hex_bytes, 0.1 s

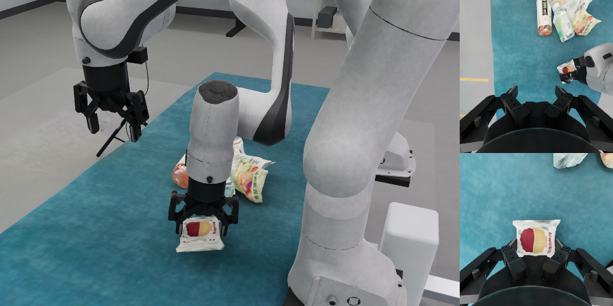R -61 641 734, -12 99 -1, 99 12 7, 79. L -226 426 781, 0 100 3, 94 1 -34, 85. Camera 689, 0 52 86, 100 0 0

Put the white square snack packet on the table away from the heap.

81880F866800800800121800800800800800800000
